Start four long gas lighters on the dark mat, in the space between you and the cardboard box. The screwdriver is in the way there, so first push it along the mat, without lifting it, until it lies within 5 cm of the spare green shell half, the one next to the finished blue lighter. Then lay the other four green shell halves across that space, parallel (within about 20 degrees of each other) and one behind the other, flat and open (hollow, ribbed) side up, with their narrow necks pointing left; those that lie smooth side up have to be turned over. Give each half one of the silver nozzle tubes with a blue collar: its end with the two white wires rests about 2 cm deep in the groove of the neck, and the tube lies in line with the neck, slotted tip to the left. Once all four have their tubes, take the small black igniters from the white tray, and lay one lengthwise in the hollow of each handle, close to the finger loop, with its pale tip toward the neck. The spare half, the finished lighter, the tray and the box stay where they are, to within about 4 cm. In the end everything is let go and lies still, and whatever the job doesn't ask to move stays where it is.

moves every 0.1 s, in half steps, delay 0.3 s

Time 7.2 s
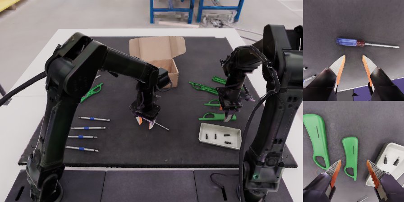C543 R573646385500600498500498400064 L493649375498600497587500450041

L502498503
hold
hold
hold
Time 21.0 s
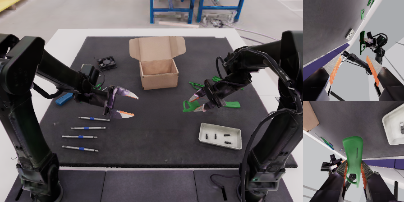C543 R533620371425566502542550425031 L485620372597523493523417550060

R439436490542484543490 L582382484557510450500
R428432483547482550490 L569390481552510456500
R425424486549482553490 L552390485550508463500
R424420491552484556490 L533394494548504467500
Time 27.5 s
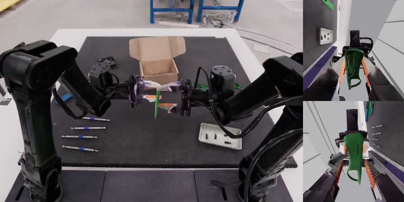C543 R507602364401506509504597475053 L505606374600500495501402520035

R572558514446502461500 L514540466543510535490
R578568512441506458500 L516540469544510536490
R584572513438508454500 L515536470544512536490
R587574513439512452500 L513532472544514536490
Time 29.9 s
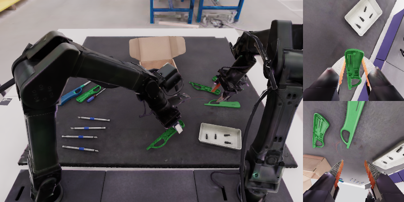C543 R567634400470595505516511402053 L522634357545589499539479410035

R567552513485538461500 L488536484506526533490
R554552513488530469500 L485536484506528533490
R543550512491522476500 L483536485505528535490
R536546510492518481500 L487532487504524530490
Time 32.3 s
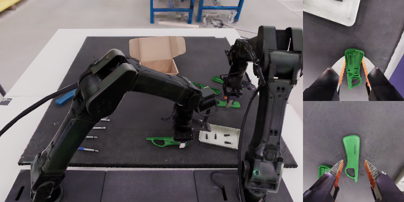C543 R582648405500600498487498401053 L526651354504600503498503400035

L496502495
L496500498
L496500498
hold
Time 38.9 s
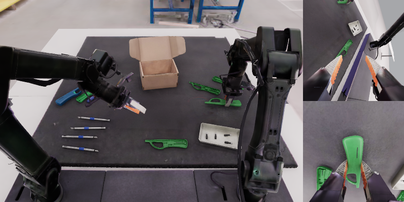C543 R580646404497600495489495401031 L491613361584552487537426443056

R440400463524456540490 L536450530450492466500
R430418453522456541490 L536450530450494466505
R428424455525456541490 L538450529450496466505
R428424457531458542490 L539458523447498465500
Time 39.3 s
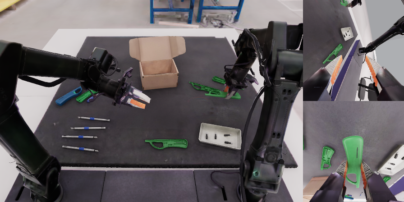C543 R575633402480598502505503400031 L495607364592535483527411463056

R428422460535460541490 L541468516444500468500
R429420465539460540490 L547470514447504468500
R429420472544462542490 L551462510451506467500
R427420476548462541490 L558462502462506471500
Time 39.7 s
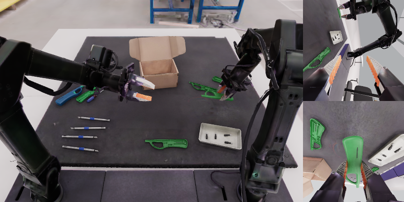C543 R565629392461592502521511403031 L499601368597515482513402486061

R426422477551464541490 L561468493469506476500
R424420478554466539490 L545474490478504482500
R424418478555468541490 L528478496487498487500
R423418480558468541490 L512484508494494492500
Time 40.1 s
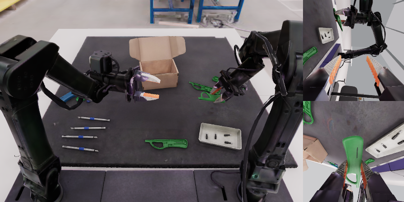C543 R556623385444583505531527409031 L506599369598501478502400505061

R420418476561468541490 L510498513492492496500
R420418476562468540490 L508508514492492499500
R421416478564470542490 L510512515492492499500
R423414480565472540490 L510512515493492501500
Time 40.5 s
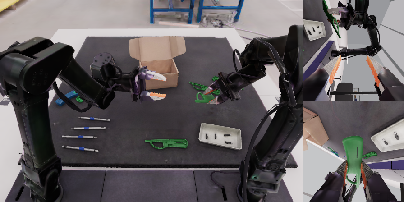C543 R546618378430570510535547419031 L509594366596495474497400507061

R423416477566476542490 L507510512493492501500
R423414477568478541490 L506502508
R426410477569480542490 L504502502
R427408482569482542490 L504502499
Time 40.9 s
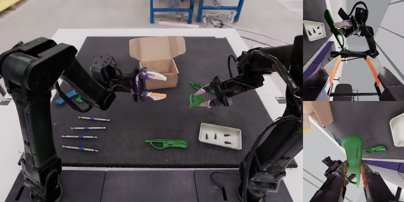C543 R536613371418555514533567434031 L509596368597494477497401510061

R431408483566484542490 L502504499
R447414494554486533490 L500504497
R456412499552490530490
R460412501552490527490
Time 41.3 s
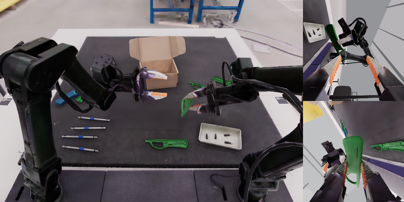C543 R526610364409538519525584452031 L510595368598494479496401510061

R460420488550490527490
R464418490547490524490
R475422497543492519490
R478422497542492518490
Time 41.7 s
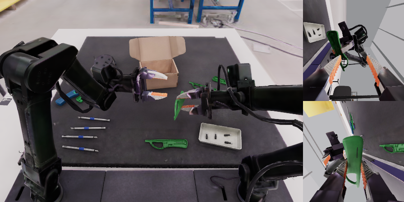C543 R520607362406526521517591463031 L510596368598494479496401511061

R481430495540494515490
R480436491540494515490
R480436491538494513490
R481436492538496513490
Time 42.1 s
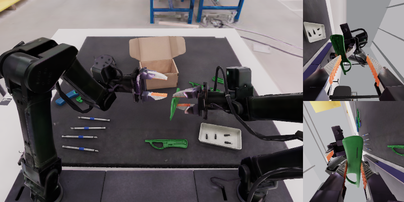C543 R517604361404519522512595470031 L510596368598494479496401511061

R483438495537498511490
R490444500533500510490
R494446505532502508490
R495450507529502508490
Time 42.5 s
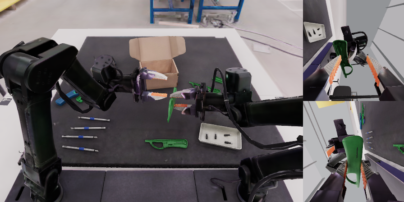C543 R514602359403514520508597476031 L510596368598494479496401511061

R495454504528502506490
R495456504527500505490
R497462502521500504490
R498470501517500502490
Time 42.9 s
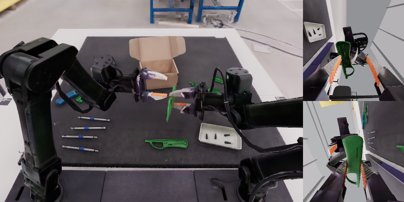C543 R514600359403511521507598480031 L510596368598494479497401511061

R498480504511500501490
R498488504506500501490
R499492506
R499492506
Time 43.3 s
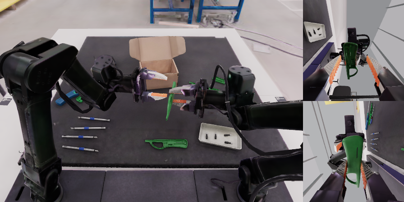C543 R513596359403508521505599487031 L510596368598494479497401511061

R500496503
hold
hold
hold
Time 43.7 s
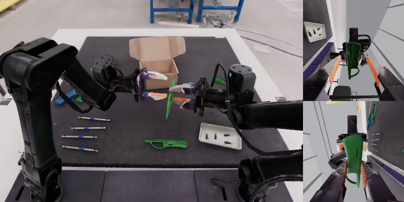C543 R513595359403507522505599489031 L510596368598494479497401511061

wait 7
L510498500
L519498498503500500500
L527498499
L528494503
L526490513504496499500
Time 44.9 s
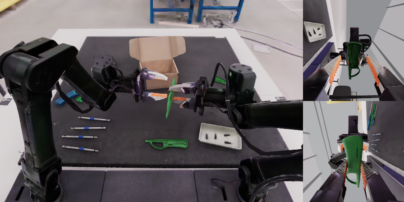C543 R513595359403507522505599489031 L511596367597495478497401511061

L525486519506494498500
L519484521505492496500
L519486518505492496500
L521486517505494496500
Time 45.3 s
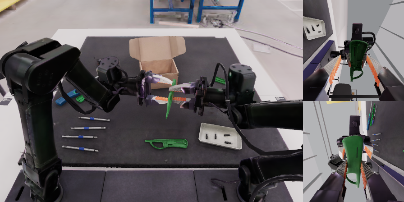C543 R513595359403507521505599489031 L514597365597496475499401511061

L522486518505494496500
L519486521503494498500
L513490520503492498500
L509492521502492499460
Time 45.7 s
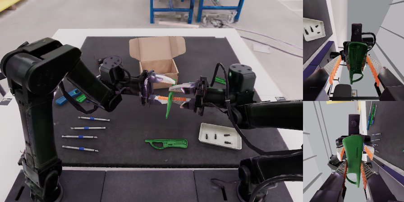C543 R513595359403507521505599489031 L516597365597496475498401510061

L508492519503494498460
L506490518503494498460
L508492517502494499468
L508492517502496499468
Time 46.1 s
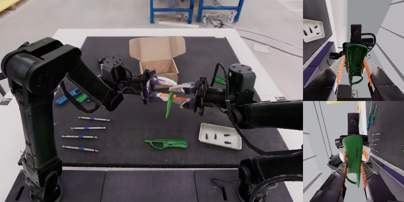C543 R513596359403508522505599487031 L517597365597496476498400509033

L505494516502494499468
L506494513
R498498497 L504494512500494497490
R498498497 L504494512
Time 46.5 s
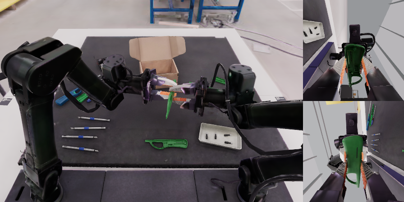C543 R514595360403508523505599488031 L517596366597496475498400509033

R498498497 L503494510
R496498495 L503494510
R496498495 L502494509
R496498495 L502494509
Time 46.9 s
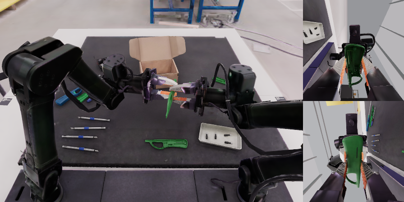C543 R514596360403508523505599488031 L518596366597496476498400509033

R496498495 L502494509
R496496495 L502494509
R496498495 L502494509
R498496494 L501494507
R498496494 L501494507
R498496494 L501494507
R498496494 L501494507
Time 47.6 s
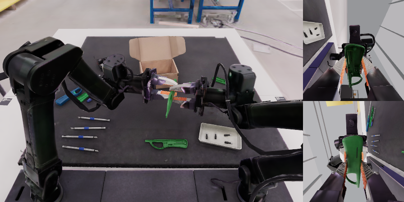C543 R514596360403508524505599488031 L518597366597496476498400509033

R498496494 L501494507
R498496494 L502494506
R498496494503496500524 L502494506
R498496494503496500524 L502494506
R498498494501496502520 L501494504
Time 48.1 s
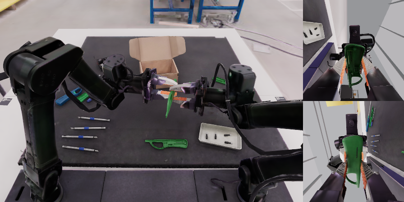C543 R514596360403508524505599488031 L518597366597496476498400509033

L495504484500510503490
L494506482500510503490
R502502503 L495508484501510504490
R523502500 L479512486502510506490
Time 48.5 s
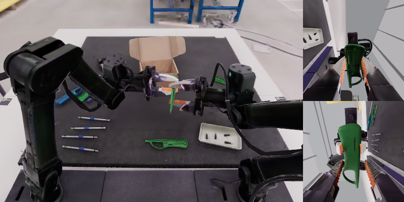C543 R513595359403507522505599489054 L519595369598494483495400508033

R543502496 L464518490505510509490
R563510506507500487500 L466532489518510519490
R575524520515500473500 L469540486531510526490
R567536536519496462500 L479540473540516532490
R558554541518494458500 L486542473546518532490
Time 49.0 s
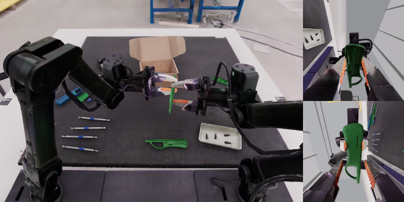C543 R518594359403507521505600492054 L517597372599497484498400507033

R551580541514492453500 L489550473544520534490
R549586540514490450500 L488560472541518536490
R548580538519488449500 L489558470540520535490
R549574540519488447500 L491552466540522535490
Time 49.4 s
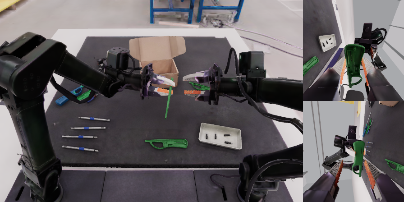C543 R527596370405520522522597507054 L516602372597516484513402486033

R552572543519488447500 L495548465542524533490
R554572546518486445500 L495550468540526535490
R556572548516486446500 L495552471537526534490
R558572548513484446500 L496554475536528535490
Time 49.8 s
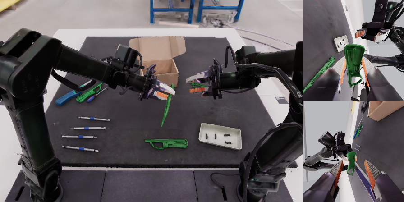C543 R532604380409536521541588524054 L516610372592537485529411464033

R560570547512484447500 L496562475531528536490
R560570547511482446500 L495564474530530538490
R562570546508480445500 L495562474527530537490
R563572544506480447500 L496560475527532537490
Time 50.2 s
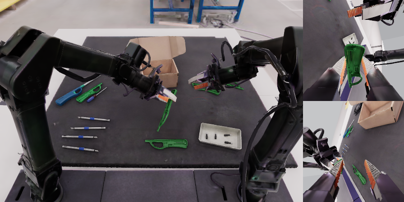C543 R538611391418553520556572540054 L517615372583555488539428443033

R565572543503478446500 L494558477527534537490
R564572539502476448500 L494558477525534539490
R564572539501474446500 L491558476523536538490
R564570536499474447500 L491558476521536539490
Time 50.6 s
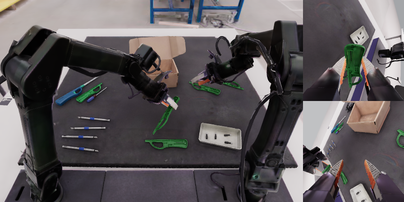C543 R545619403429567520566553554054 L518622371570571490543448427033

R564572536496472447500 L490558477518536539490
R566572535493472447500 L490558477517538540490
R566572532493470447500 L489558476515538542490
R562574527491468446500 L489556476514538543490
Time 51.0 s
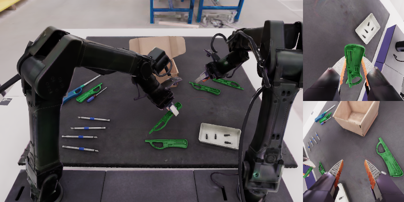C543 R552625415443580520568532566054 L520629371554584495540469414033

R559576522488468446500 L486556473512540544490
R555580521486466447500 L485556474509540547490
R542566495481476459500 L482544474502530534490
R537568486479478461500 L479544473500528536490
